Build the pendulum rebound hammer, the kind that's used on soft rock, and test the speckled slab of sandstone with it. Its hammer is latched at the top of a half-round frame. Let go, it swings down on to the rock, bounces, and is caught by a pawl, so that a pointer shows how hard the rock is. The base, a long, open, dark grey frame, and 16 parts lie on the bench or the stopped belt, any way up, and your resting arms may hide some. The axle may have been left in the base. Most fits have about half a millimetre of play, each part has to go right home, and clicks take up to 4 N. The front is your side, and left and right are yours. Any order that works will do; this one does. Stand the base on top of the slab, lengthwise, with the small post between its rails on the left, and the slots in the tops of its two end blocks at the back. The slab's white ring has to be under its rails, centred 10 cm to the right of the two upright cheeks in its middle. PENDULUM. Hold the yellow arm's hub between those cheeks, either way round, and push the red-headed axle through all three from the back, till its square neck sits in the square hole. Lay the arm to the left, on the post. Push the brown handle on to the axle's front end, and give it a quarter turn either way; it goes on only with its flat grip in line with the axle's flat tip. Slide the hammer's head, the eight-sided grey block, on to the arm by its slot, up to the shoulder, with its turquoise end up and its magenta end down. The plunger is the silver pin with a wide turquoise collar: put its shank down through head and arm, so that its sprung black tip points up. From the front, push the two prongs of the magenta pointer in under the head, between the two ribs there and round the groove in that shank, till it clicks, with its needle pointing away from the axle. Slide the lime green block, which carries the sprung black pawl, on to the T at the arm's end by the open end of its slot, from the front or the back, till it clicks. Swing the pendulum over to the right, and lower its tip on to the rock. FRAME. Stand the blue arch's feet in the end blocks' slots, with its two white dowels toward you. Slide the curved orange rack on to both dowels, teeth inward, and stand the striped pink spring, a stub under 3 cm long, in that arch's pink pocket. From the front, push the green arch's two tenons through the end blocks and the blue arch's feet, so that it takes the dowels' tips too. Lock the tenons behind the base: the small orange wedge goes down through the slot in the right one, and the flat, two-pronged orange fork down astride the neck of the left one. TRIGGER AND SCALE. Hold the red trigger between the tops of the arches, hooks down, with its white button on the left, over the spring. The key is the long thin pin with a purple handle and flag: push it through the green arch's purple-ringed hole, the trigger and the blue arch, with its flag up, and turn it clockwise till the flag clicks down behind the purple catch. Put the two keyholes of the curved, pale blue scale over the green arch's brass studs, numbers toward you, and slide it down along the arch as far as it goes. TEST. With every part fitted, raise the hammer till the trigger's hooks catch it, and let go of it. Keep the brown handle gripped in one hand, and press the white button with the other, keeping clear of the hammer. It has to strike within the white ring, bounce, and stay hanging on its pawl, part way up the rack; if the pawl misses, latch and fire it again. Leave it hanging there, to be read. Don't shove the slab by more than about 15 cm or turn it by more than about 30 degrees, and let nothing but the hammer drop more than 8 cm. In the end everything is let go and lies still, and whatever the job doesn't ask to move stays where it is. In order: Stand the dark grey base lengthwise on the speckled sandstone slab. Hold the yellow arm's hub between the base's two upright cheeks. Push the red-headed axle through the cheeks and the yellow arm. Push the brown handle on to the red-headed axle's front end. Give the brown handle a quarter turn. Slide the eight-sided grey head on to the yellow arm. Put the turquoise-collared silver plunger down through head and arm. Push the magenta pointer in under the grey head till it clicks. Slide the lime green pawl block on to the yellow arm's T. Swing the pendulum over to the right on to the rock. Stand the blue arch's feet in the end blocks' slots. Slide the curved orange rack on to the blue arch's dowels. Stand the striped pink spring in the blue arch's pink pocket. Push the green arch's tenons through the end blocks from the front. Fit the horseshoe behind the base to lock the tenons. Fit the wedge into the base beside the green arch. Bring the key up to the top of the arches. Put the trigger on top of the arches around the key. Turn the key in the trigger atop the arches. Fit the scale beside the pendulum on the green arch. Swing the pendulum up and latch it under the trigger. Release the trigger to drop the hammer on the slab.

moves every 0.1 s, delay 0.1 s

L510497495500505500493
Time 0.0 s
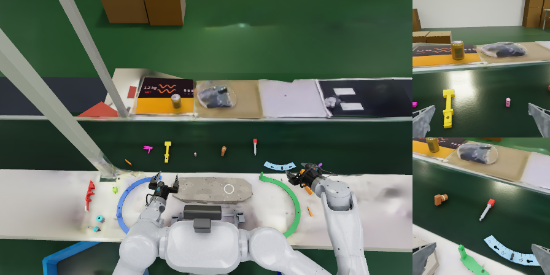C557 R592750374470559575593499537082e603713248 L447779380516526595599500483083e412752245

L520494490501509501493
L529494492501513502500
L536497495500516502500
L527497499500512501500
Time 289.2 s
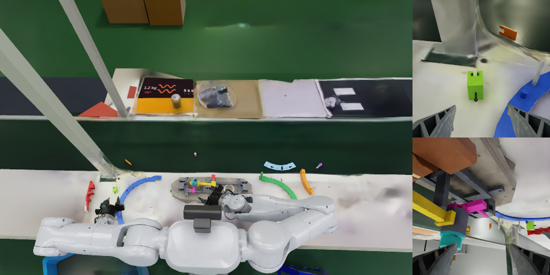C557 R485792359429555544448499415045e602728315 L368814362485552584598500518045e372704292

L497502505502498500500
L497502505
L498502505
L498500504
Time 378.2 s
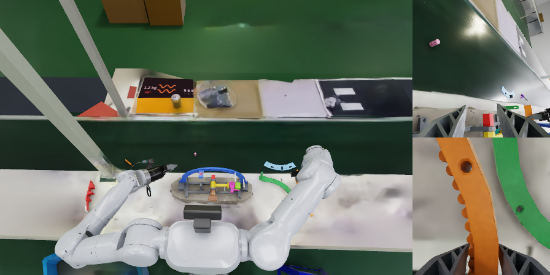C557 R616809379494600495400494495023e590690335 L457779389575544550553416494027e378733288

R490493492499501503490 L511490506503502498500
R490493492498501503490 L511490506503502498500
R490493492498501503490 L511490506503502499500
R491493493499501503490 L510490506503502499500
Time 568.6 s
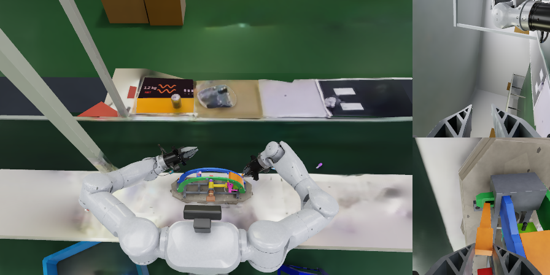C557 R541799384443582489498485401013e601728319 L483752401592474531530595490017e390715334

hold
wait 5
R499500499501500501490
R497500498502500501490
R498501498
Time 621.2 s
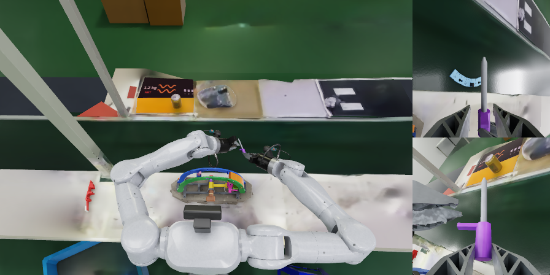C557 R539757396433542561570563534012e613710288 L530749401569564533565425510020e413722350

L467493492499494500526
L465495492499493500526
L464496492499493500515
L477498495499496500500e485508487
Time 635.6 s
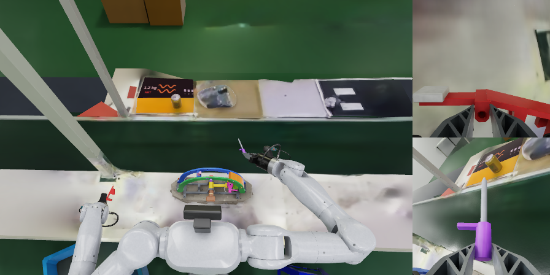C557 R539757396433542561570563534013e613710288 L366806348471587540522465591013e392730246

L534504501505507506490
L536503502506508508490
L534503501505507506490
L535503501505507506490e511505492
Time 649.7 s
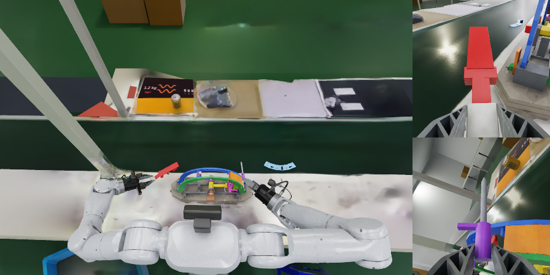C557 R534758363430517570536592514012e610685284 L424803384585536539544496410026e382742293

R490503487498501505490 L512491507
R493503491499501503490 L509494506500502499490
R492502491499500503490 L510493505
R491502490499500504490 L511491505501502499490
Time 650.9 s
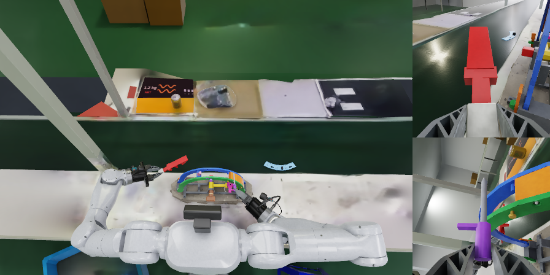C557 R524760351431509571522597509012e612694285 L435794390588533534537495407026e384743298

R489503489499501504490 L513489505501503499490
R489503489499500505490 L513490504501503499490
R489503489499500505490 L513489505
R490503489498501504490 L513489504500502499490
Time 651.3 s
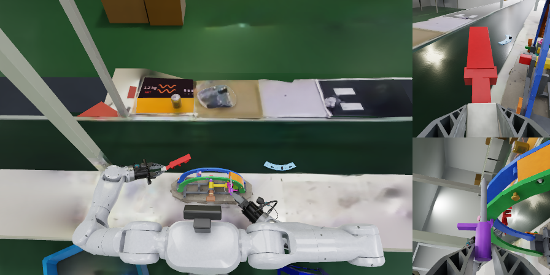C557 R520761347430506572517598508012e613699285 L440790392589533531534495406026e384743299

R490503488498501504490 L513489504500503499490
R492502491499500503490 L510492503
R491502493499500503490 L510492502501502500490
R489502494499501504490 L511491502500503500490
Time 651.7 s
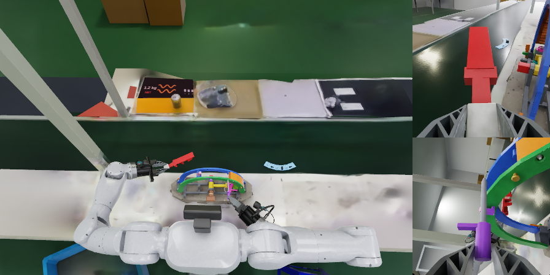C557 R517762344431504572513599507012e613704284 L444787393590532529532495405026e385743301

R488503493498501504490 L513489502
R487503493498501504490 L513488503501502500490
R487503493499501504490 L513489502501503500490
R487503492499500505490 L512488503
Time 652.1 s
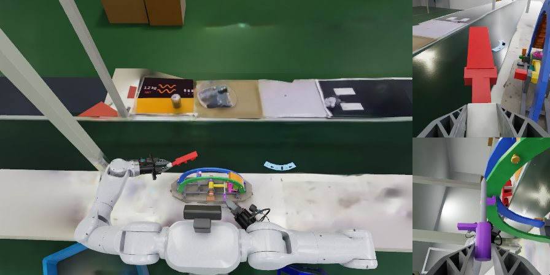C557 R512762341431502573508600505012e613710283 L448784394591533526529495404026e385743303

R487503493499500505490 L513488502500503500490
R490503495499500503490 L510491502
R490502498499501503490 L510491501501502500490
R488502501499501503490 L511491500500502500490
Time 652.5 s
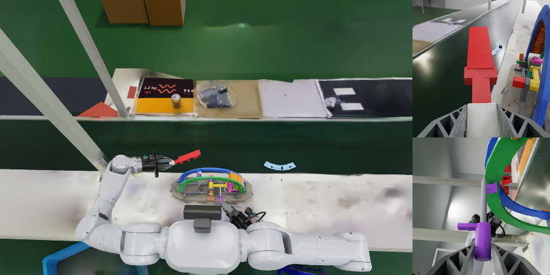C557 R507763339431499573503600504012e612718282 L452780395591533523526495404026e386743305

R486502502499500504490 L513489500500503500490
R485501503499500504490e494523488 L513488500501503500490
R485501503499500504490e493523487 L513488500501503500490
R486502502498501505490 L513489500500503500490
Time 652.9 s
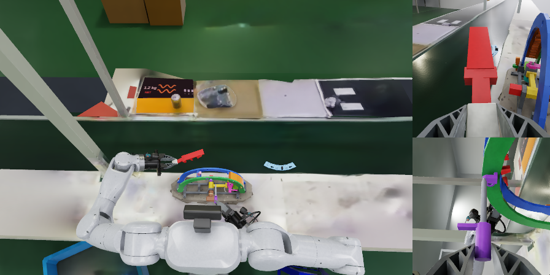C557 R502764340431497573498600503012e610725279 L456776395592534520523496403026e386743306

R486502502498501504490 L513488500500503500490
R489500503499501503490 L510491500
R492500503500500503490 L510491499500502501490
R493501504 L511490497500503501490
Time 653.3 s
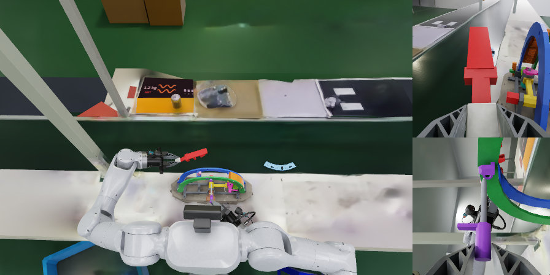C557 R497764341432495573494600501012e607732277 L460773395592535517520495402026e387743308

R492501505500500502490 L512487498501503501490
R492500505500500503490 L512489498500503501490
R492500505499500503490 L513488497500503501490
R492500505499501503490 L513488497501503501490
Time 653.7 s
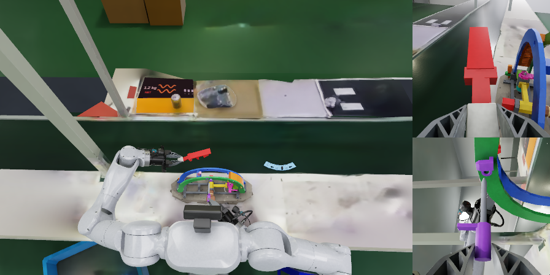C557 R494765343432493573491600501012e605736276 L465769394592537514517495402026e387742310

R492500505 L512488497501503501490
R494501503500500502490 L509491498
R497500502 L509491497500503501490
L511491496500503502490
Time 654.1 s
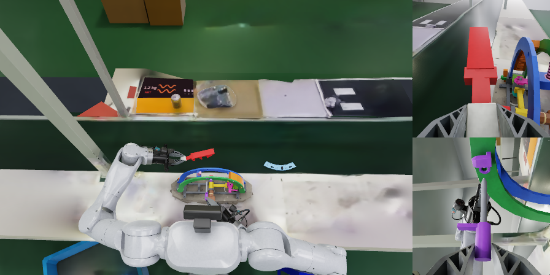C557 R492765344433492574488599501012e604740276 L468766393592538511514496401026e387742312

L512488495501503502490
L512489495501503502490
L511489495500503502490
L512489494500504502490
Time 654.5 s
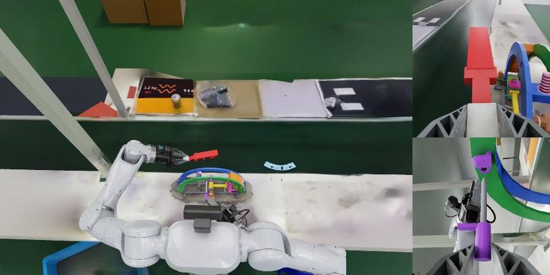C557 R492765344433492573488599501012e603740276 L472762391591541508511496401026e388741314

L512488494501504502490
L509491496501502502490
L508492494500502502490
L509491492500503503490
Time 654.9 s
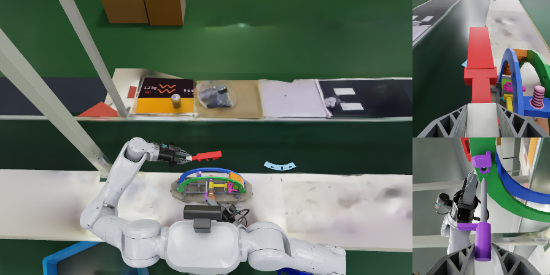C557 R492765344433492573488599501012e603740276 L476759389589544505507496400026e388740316

L510490491501503504490
L510489491501503504490
L509490490500503504490
L509490490500503504490
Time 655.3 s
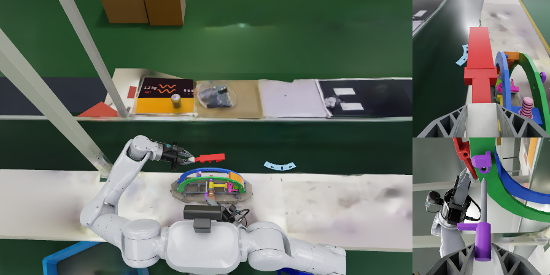C557 R492765344433492573488599501012e603740276 L479755386587550502504496400026e388739318

L509490491501504504490
L506493494501503502490
L505494493501502503490
L505495490500502504490
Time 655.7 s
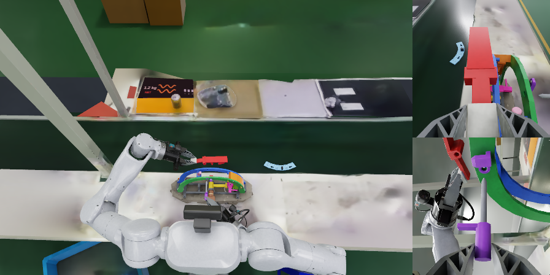C557 R492765344433492573488599501012e603740276 L482753383584554499501497400026e388737320

L505493489501502504490
L504495491501502504490
L503495492501502504490
L503495492500502503490e497490504
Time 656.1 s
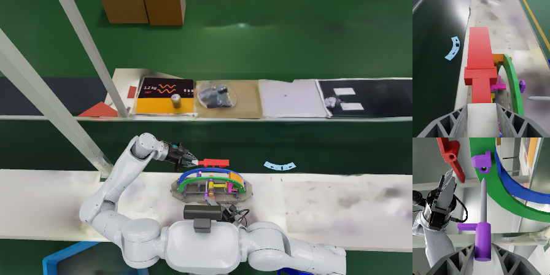C557 R492765344433492573488599501012e603740276 L483751379581559498499498400026e388735321

L503496493500502503490e496490503
L502497494500501503490
L502497495501501503490
L502497495
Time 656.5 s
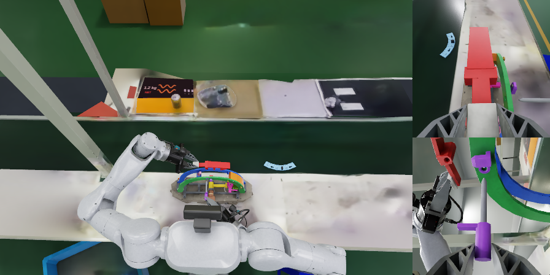C557 R492765344433492573488599501012e603740276 L484750377578562497497498400026e387733322

L502498496
L501499496500501501490
L501500496500501502490
L501501495500501503490e497491501
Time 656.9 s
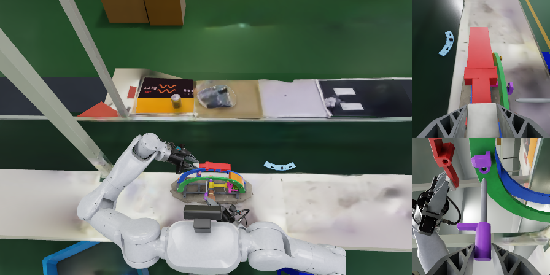C557 R492765344433492573488599501012e603740276 L485750376577564496497498400026e387732322

L501501494e496491501
L500501495501500503490
L500501495501500503490
L501501495501501503490
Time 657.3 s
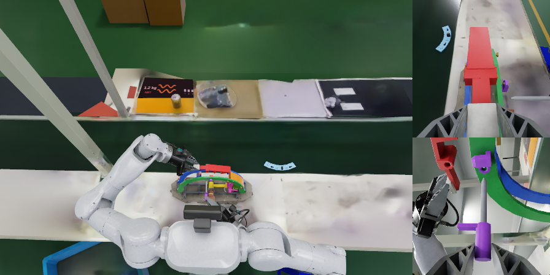C557 R492765344433492573488599501012e603740276 L485751373575567496496498400026e386730322

L501501495
L501500495500501502490
L501500497
L501500498
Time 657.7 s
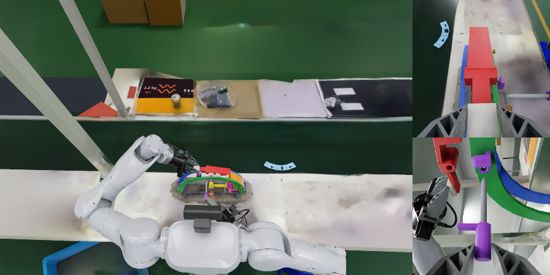C557 R492765344433492573488599501012e603740276 L485751372572569496496498400026e386729323

L501500498
hold
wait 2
L500503500
L500507501
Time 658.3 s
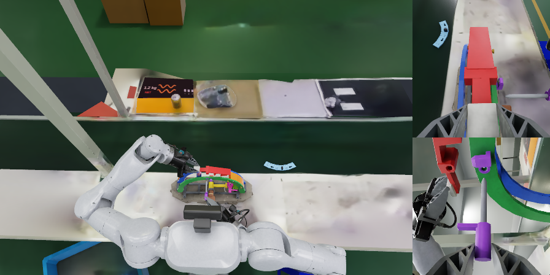C557 R492765344433492573488599501012e603740276 L485752372572569496495498400026e386729323

L500509502
L500508501
L500506501
L500506501500499499490
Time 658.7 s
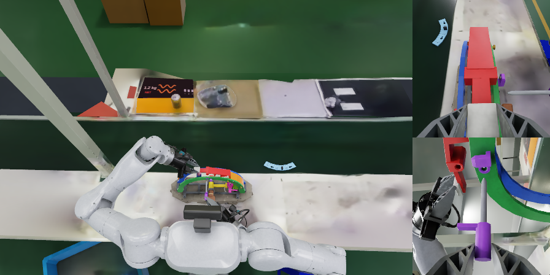C557 R492765344433492573488599501012e603740276 L485755372572569496495498400026e386730322

L500507502
L499505501
L499502501
hold
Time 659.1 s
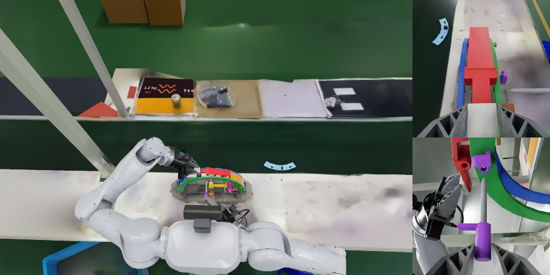C557 R492765344433492573488599501012e603740276 L485757372573568496496498400026e386731321

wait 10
L500503500
L500505500
L500507500
L500507499
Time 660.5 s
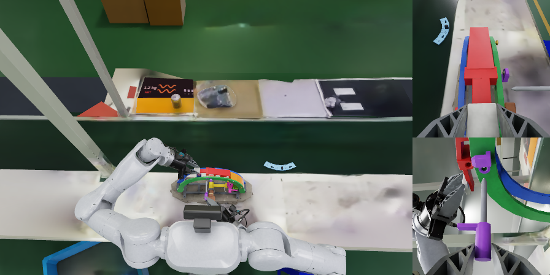C557 R492765344433492573488599501012e603740276 L485758373573568497496499400026e386731321

L500507499
L500507499
L500507499
L501506499
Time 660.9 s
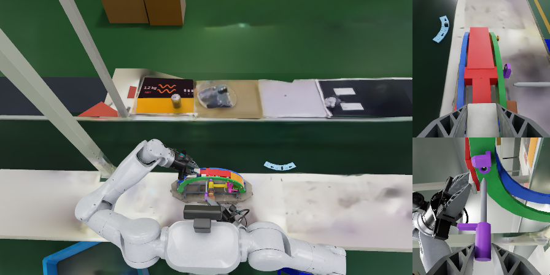C557 R492765344433492573488599501012e603740276 L485760373573568497496499400026e386732320

L500506499
L500506499
L500505499
L500503499
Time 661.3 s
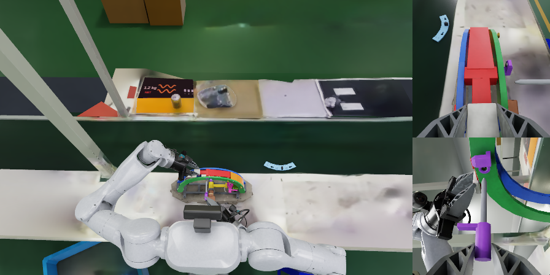C557 R492765344433492573488599501012e603740276 L485762373573568497496499400026e386732320

L501502499
L501502499
L500502499
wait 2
R501500502
R501500504
R501500505
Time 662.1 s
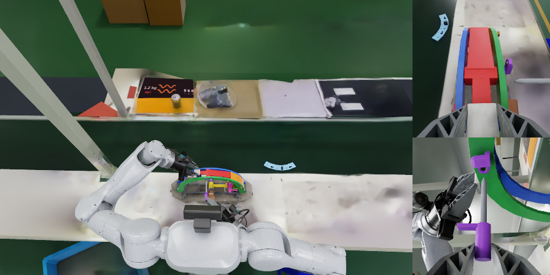C557 R492765345433492573488599500012e603740276 L485762373573568496496499400026e386732320

R502499505
R502499505
R502499505
R501500504
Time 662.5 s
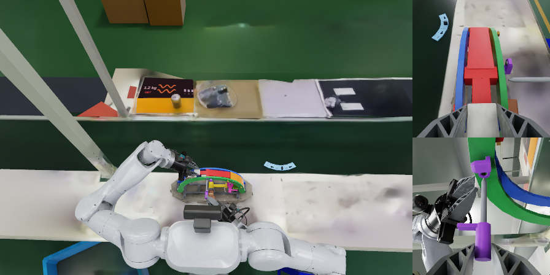C557 R493765346433492573488599500012e603740277 L485762373573568496496499400026e386732320

R501500502
hold
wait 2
R501499502
R501499503
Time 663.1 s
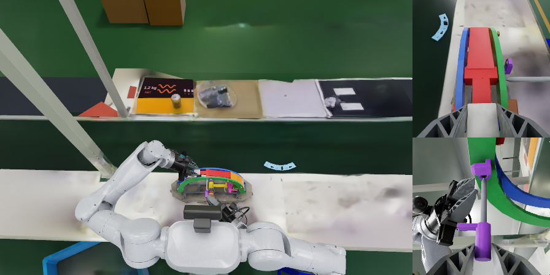C557 R493765347433492574488599500012e604740277 L485762373573568496496499400026e386732320

R501499504
R501500505
R501500505
R500500505
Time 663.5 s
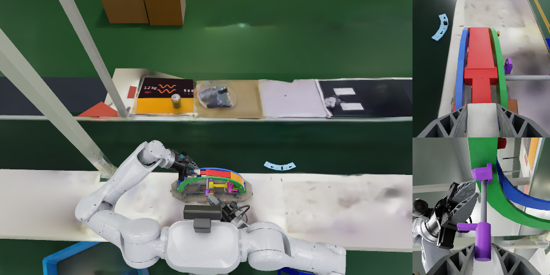C557 R493765349433492573488599500012e604740277 L485762373573568496496499400026e386732320

R500500505
R500499505
R500499503
hold
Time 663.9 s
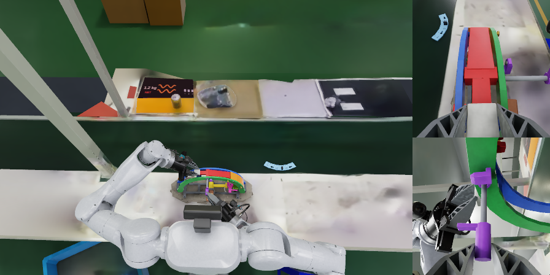C557 R493765350432492573488599500012e603740278 L485762373573568496496499400026e386732320

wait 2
R500500502
R500500502 L499500500
R500500502
R500500503
R500499504
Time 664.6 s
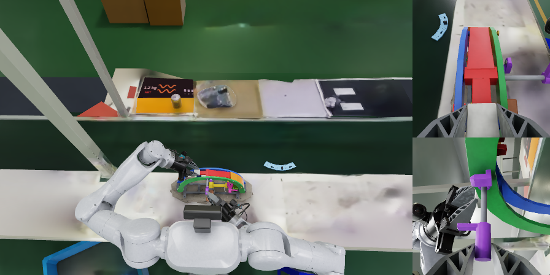C557 R493765351433492573488599500012e603741278 L485762373573568496496498400026e386732320

R500499504
R501499504
R500499505
R500499504
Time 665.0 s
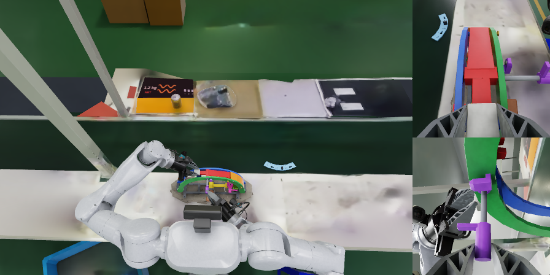C557 R493765352433492573488599500012e603741279 L485762373573568496496498400026e386732320

R500499504
R501499505
R501499505
R500499505
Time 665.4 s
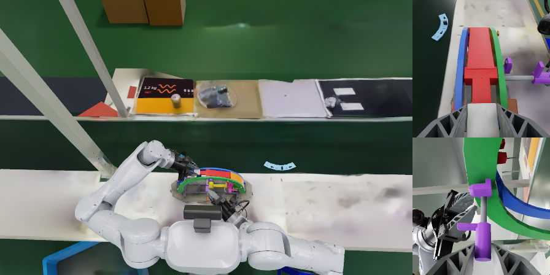C557 R493765354432492573488599500012e603742279 L485762373573568496496498400026e386732320

R500499505
R500499505
R501499503
R501499502
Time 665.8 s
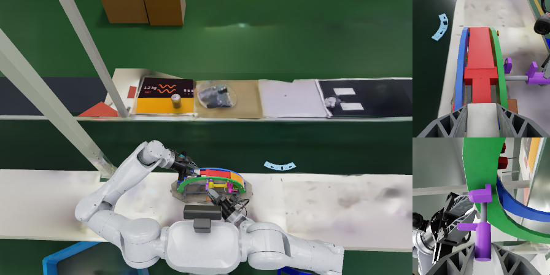C557 R493765356433492573488599500012e603742280 L485762373573568496496498400026e386732320

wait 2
R500499502
R500499504
R500499505
R500499506
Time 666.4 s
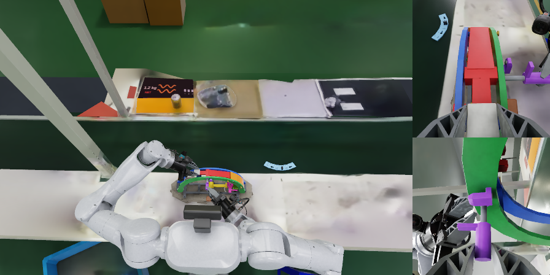C557 R493765357433492573488599500012e603742280 L485762373573568496496499400026e386732320

R500499506
R500499505
R500500504
R501500504
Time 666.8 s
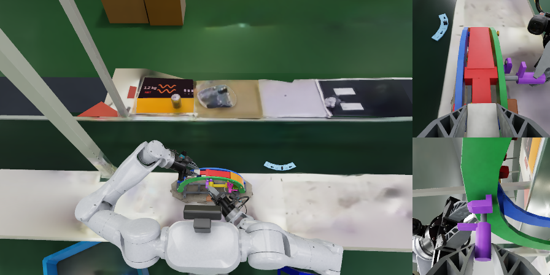C557 R493765359433492573488599500012e602743281 L485762373573568496496499400026e386732320

R501499504
R500499505
R500499504
hold
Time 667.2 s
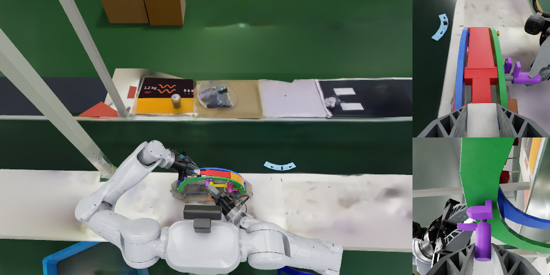C557 R493765360433492573488599500012e602743281 L485762373573568496496499400026e386732320

hold
hold
R500500502
R500500503
R500500504
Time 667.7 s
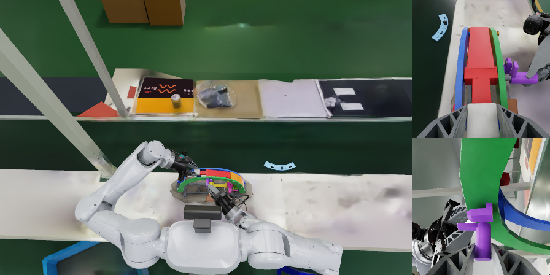C557 R493765361433492573488599500012e602743281 L485762373573568496496499400026e386732320

R500500504
R500500504
R500499504
R500499503
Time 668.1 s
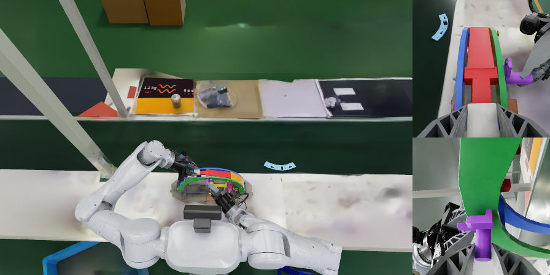C557 R493765362433492573488599500012e602744282 L485762373573568496496499400026e386732320

hold
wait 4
R500500500 L500501500499500500514
L500501500499500500510
L498498500500500500508
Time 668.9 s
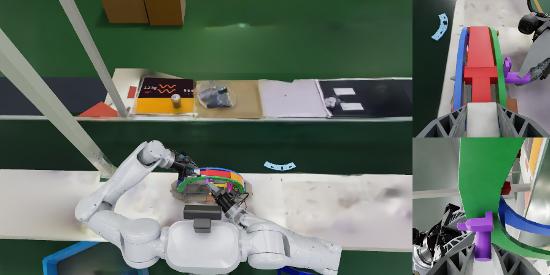C557 R493765363433492573488599500012e602744282 L484763373573569496497497400035e386732320

L497494500
L496493500
L496493501
L497493501
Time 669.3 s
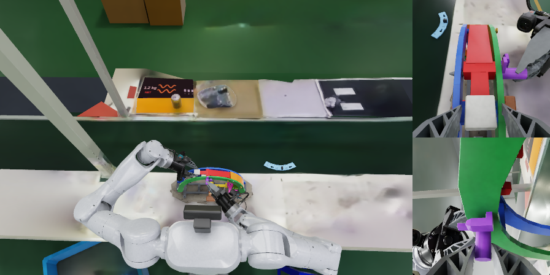C557 R493765363433492573488599500012e602744282 L483762372573569496496498400035e385731319

L497493501
L498495501
R500500499499500501490 L498495501
R500500499499500504490 L498494501
